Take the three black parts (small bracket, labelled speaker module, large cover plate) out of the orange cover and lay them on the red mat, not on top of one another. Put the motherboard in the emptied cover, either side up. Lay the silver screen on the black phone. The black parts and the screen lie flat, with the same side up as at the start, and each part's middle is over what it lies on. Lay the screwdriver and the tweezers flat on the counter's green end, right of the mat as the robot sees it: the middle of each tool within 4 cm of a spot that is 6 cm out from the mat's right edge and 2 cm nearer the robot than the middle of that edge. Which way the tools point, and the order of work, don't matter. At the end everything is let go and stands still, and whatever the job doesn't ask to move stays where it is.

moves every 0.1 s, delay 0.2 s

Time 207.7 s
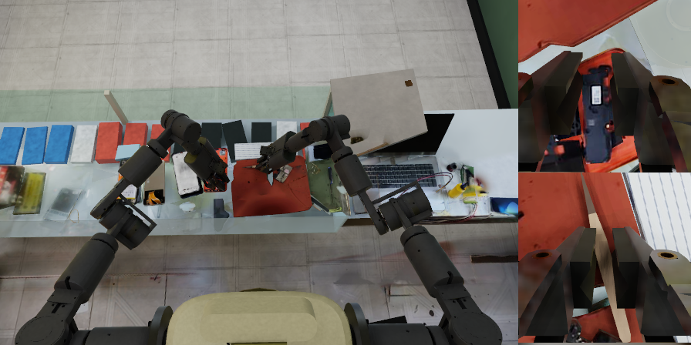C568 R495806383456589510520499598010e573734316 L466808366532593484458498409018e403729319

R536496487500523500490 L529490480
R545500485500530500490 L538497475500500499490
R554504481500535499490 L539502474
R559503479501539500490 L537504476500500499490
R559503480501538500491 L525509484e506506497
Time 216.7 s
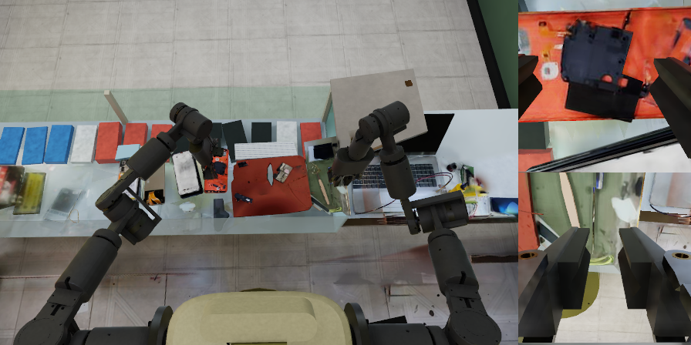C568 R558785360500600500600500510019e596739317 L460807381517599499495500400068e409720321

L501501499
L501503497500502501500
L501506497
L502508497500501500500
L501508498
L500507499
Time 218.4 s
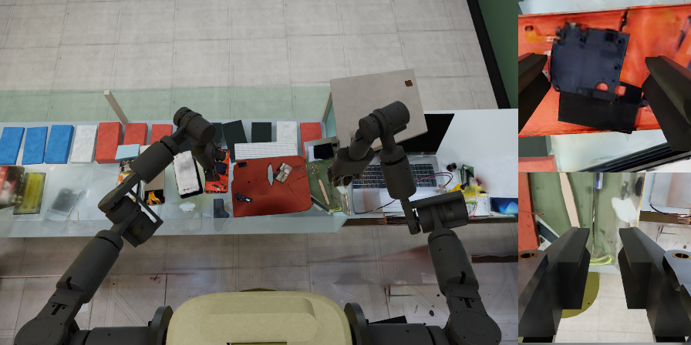C568 R558785360500600500600500510019e596739317 L461810380517599499491500400059e410722321

L520482492500499499490
L531489487
L540496483500499499490
L541501483
L538504484500499499490
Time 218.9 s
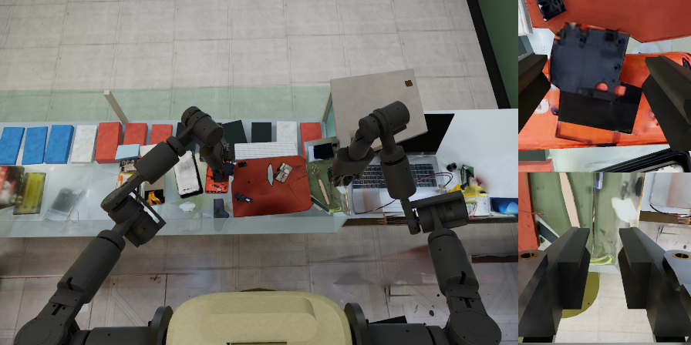C568 R558785360500600500600500510019e596739317 L468804377517598499492500400059e412721321

L526508489
L514512494
L506510498
L501508500
L500504500500499500514
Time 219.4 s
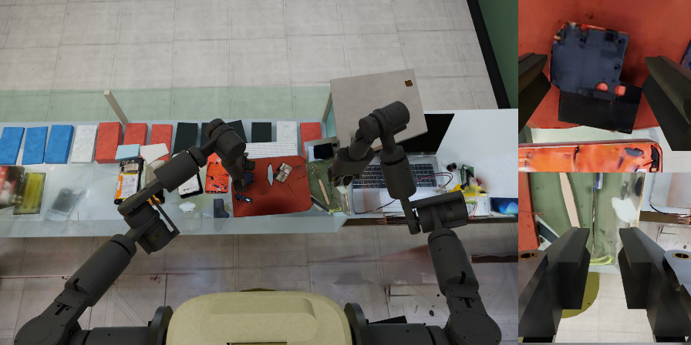C568 R558785360500600500600500510019e596739317 L485808370519598499494500400059e422723318

L500501500500499500511
L500500500500500500509
hold
hold
hold
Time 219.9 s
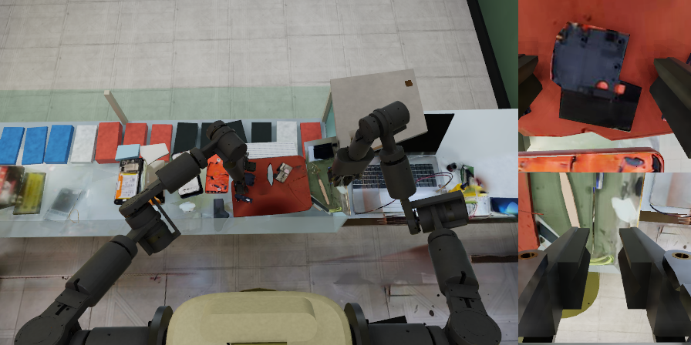C568 R558785360500600500600500510019e596739317 L485809370519598499494500400068e423724318

L500494500
L501487500
L508484501501491499500
L515482502503483498500
L522490504505476496488
L528498505507469494488
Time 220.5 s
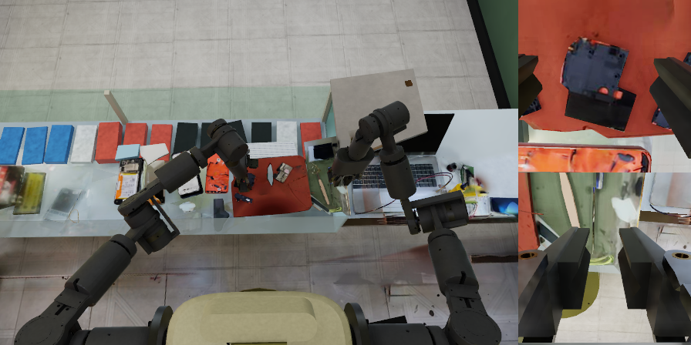C568 R558785360500600500600500510019e596739317 L488804370520598501501501400068e422723318

L533501504507466491491
L536501505507464488500
L534501505506467487500e517533478
L531500504505470486500e520530476
L523502502503478489500
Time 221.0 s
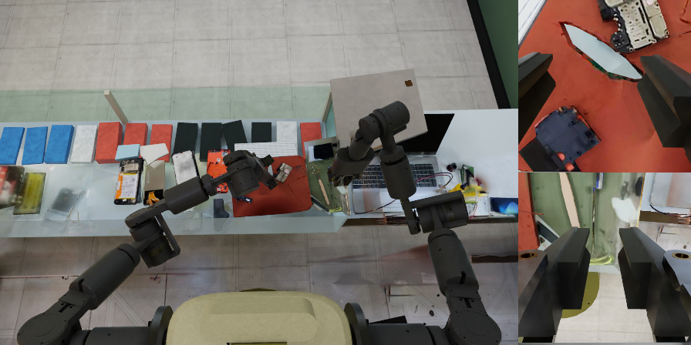C568 R558785360500600500600500510019e596739317 L504802374525592529565506425054e423737313

L516505501502486492500
L508505501501493496500
L502505499
L500502500
hold
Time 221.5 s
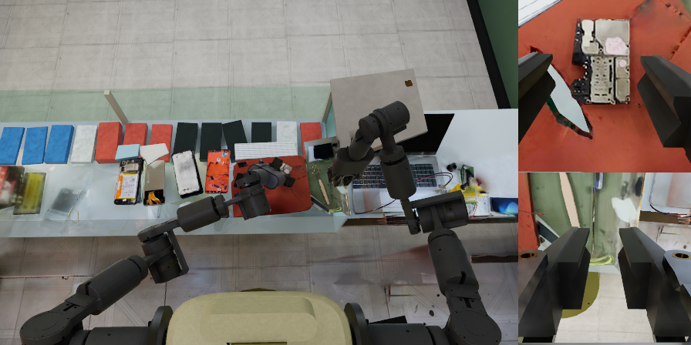C568 R558785360500600500600500510019e596739317 L513803375528586542586497448054e429745306

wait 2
L501503498
L502506497501500500500
L501508498
L500509499
L500506499
L500504500
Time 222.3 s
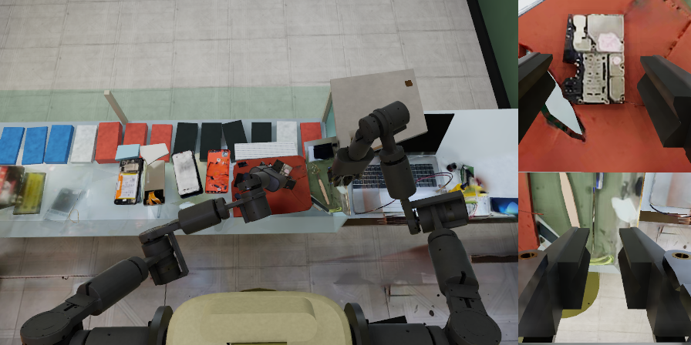C568 R558785360500600500600500510019e596739317 L515805375529586542585498447054e429746305

L500502500500500500479
L500500500500500500479
L500499500500500500486
hold
hold
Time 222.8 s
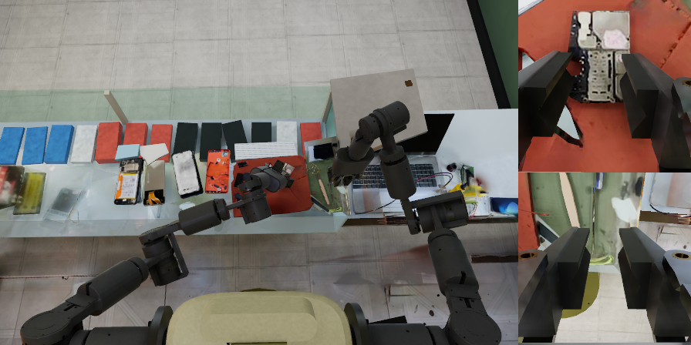C568 R558785360500600500600500510019e596739317 L515806375529585543585498447031e429747305

hold
L499500500500500500525
L500498500500500500525
L500499500500500500517
hold
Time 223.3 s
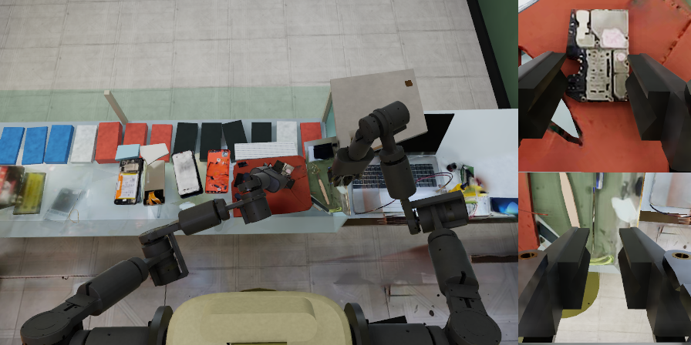C568 R558785360500600500600500510019e596739317 L515806375529586543585498447045e429747305

L500502499
L500505499499499501500
L500505500
L500503501
L500501500500500499478
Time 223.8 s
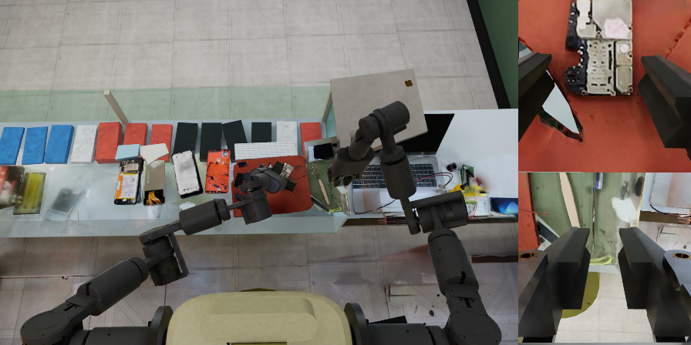C568 R558785360500600500600500510019e596739317 L515808374528586542585498448055e429747305

L500500500500500500478
L500500500500500500485
L500500499500500500490
L499501499500500500490
L500501499500500500490
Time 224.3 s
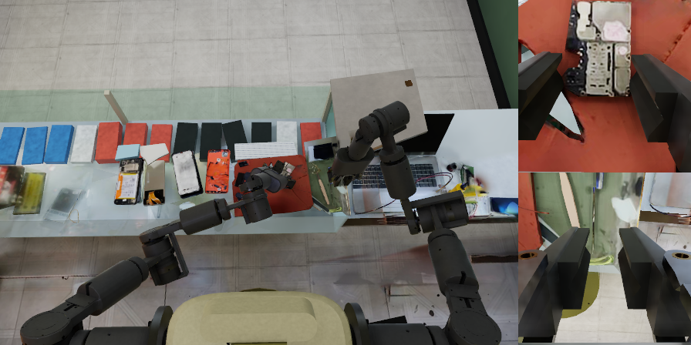C568 R558785360500600500600500510019e596739317 L515807375528586543585498448043e429746305

hold
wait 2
L499494500
L499488500
L488486503500506500490
L477484505500512500490
